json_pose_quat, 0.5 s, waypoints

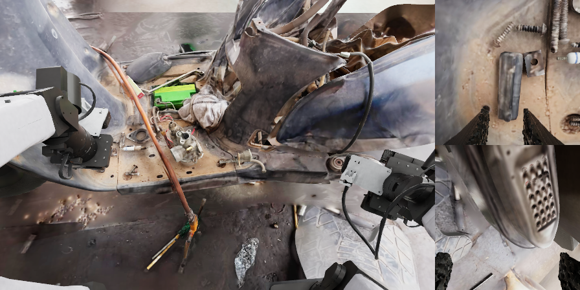R 215 -365 57, 50 -28 -82, 73 -37 58, 79. L 305 249 38, 20 6 -98, -8 -99 -8, 29. Camera 29 23 556, 50 -8 -86, -8 -100 4
{"right": {"position": [0.215, -0.365, 0.057], "rotation": [0.263, 0.814, 0.496, 0.148], "gripper": 0.079}, "left": {"position": [0.305, 0.249, 0.038], "rotation": [0.036, -0.993, 0.045, -0.101], "gripper": 0.029}}

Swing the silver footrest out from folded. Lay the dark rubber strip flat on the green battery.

{"right": {"position": [0.237, -0.369, 0.029], "rotation": [0.271, 0.804, 0.501, 0.169]}, "left": {"position": [0.311, 0.248, 0.018], "rotation": [0.044, -0.991, 0.047, -0.114]}}
